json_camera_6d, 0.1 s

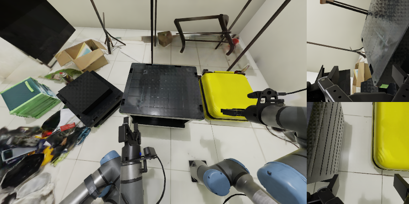R 427 47 482, 2 -2 100, 100 -2 -2, 87. L -106 88 415, -14 -83 55, 29 49 82, 87. Camera 865, 0 -42 -91
{"right": {"position": [0.427, 0.047, 0.482], "rotation": [-0.022, -1.000, -0.018, 1.000, -0.022, -0.018], "gripper": 0.087}, "left": {"position": [-0.106, 0.088, 0.415], "rotation": [0.948, -0.270, -0.169, 0.287, 0.494, 0.821], "gripper": 0.087}}

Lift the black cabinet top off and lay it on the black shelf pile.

{"right": {"position": [0.427, 0.047, 0.482], "rotation": [-0.022, -1.000, -0.018, 1.000, -0.022, -0.018], "gripper": 0.087}, "left": {"position": [-0.094, 0.094, 0.418], "rotation": [0.959, -0.234, -0.161, 0.259, 0.489, 0.833], "gripper": 0.087}}
